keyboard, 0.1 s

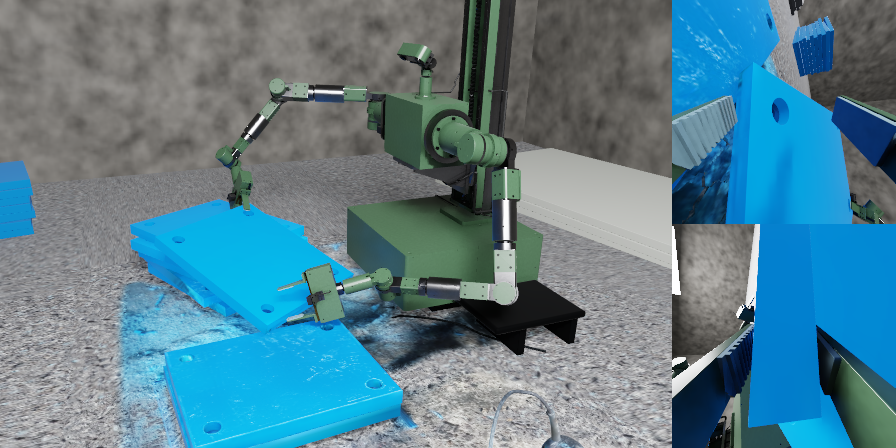R -332 698 2035, 24 40 -88, -37 88 30, 43. L -140 790 1505, -96 28 -3, -28 -93 23, 86. Camera 965, 0 34 94, 100 0 0

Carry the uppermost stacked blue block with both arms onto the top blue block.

R> a1 x43
